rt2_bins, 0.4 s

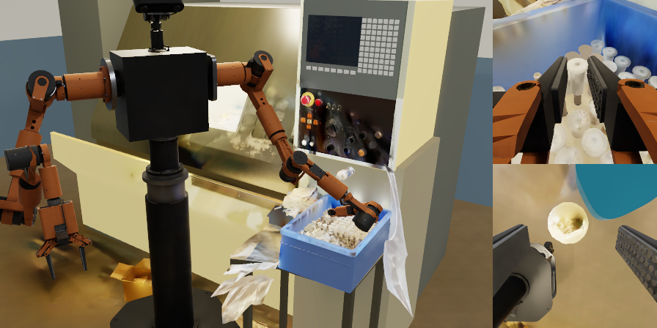R 366 -392 282, 25 4 -97, -1 -100 -4, 72. L 155 641 142, -87 15 -46, 16 99 2, 18. Base. Camera 1553 -477 992, -83 43 -34, 46 89 0

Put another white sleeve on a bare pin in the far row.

0 128 128 128 128 128 128 1 128 128 125 128 128 128 207 128 128 128
